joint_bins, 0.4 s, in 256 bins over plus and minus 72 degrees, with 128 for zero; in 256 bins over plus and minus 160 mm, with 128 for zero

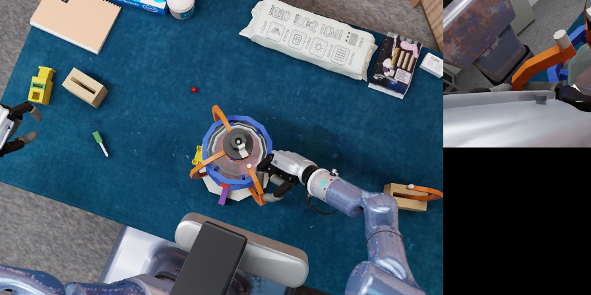R joints 95 -56 -25 -85 -127 42 120, 331 -77 213, -81 43 -41, 59 64 -50, 12, tips -22 90 130, -27 120 130, -29 84 76, -47 87 73, -63 88 64. L joints -12 -37 18 -108 90 99 -20, 288 420 311, 33 -65 -69, 91 3 41, 23, tips 32 86 132, 37 129 131, 36 85 76, 53 87 71, 71 91 66. Camera 214 -22 1363, 16 6 -99, 35 -94 0

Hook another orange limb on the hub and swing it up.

138 121 120 141 122 136 148 0 128 128 128 128 128 128 128 128 128 128 128 128 128 128 128 128 128 128 128 128 128 128 74 128 128 128 128 128 128 128 128 128 128 128 128 128 128 128
